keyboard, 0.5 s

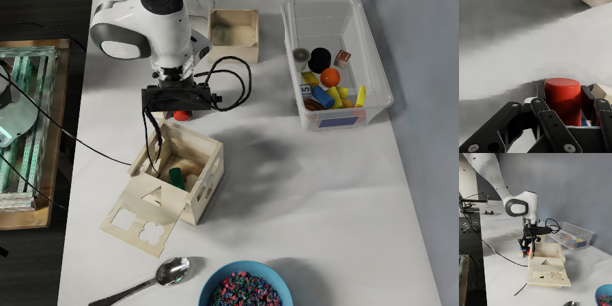R -113 858 554, 0 100 0, -100 0 -6, 42. Camera 884, 0 89 46, 100 0 0

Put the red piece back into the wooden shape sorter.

> d1 r50 s8 q1 x40
